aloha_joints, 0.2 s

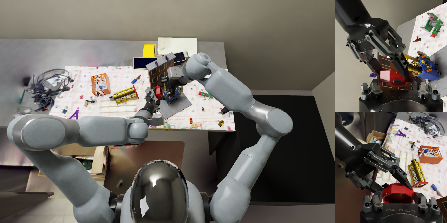R joints 40 52 -53 87 37 -35 -68, 527 17 320, 10 56 -82, 97 14 22, 65. L joints -86 -69 114 -130 -95 19 -42, 528 22 314, 85 -26 -46, -51 -22 -83, 65. Camera -1 -19 1221, 43 -1 -90, -2 -100 0
[-1.506, -1.208, 1.994, -2.270, -1.666, 0.337, -0.730, 0.64, 0.705, 0.916, -0.925, 1.513, 0.645, -0.603, -1.185, 0.64]

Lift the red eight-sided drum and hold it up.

[-1.506, -1.207, 1.994, -2.270, -1.666, 0.337, -0.730, 0.23, 0.705, 0.916, -0.925, 1.513, 0.646, -0.603, -1.185, 0.80]
